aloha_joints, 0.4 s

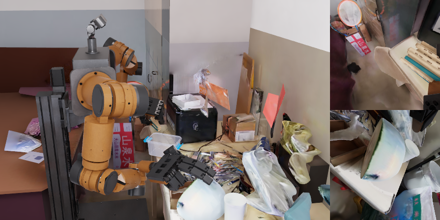R joints 84 -98 55 71 -105 -126 -45, 329 -560 257, 77 -2 -64, 2 100 -1, 150, tips -94 -46 167, -184 -207 115, -160 -231 111, -37 -90 43, -19 -109 34. L joints -66 -37 -27 104 -85 76 -101, 281 486 85, 10 38 -92, 98 14 17, 18, tips -97 78 145, -102 120 142, -57 108 134, -37 91 42, -18 109 35. Camera 32 -1706 984, 13 93 -34, 99 -14 0
[-1.146, -0.637, -0.468, 1.819, -1.490, 1.327, -1.769, 0.12, -0.097, 0.078, 0.145, -0.102, 0.120, 0.142, -0.057, 0.108, 0.134, -0.037, 0.091, 0.042, -0.018, 0.109, 0.035, 1.464, -1.706, 0.967, 1.233, -1.825, -2.200, -0.780, 1.00, -0.094, -0.046, 0.167, -0.184, -0.207, 0.115, -0.160, -0.231, 0.111, -0.037, -0.090, 0.043, -0.019, -0.109, 0.034]

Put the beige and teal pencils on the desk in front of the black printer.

[-1.173, -0.718, -0.500, 1.676, -1.511, 1.265, -1.826, 0.10, -0.097, 0.078, 0.145, -0.103, 0.120, 0.141, -0.057, 0.109, 0.134, -0.037, 0.091, 0.042, -0.018, 0.109, 0.036, 1.464, -1.706, 0.967, 1.233, -1.825, -2.200, -0.780, 1.00, -0.094, -0.046, 0.167, -0.184, -0.207, 0.116, -0.160, -0.231, 0.112, -0.038, -0.091, 0.042, -0.019, -0.109, 0.034]
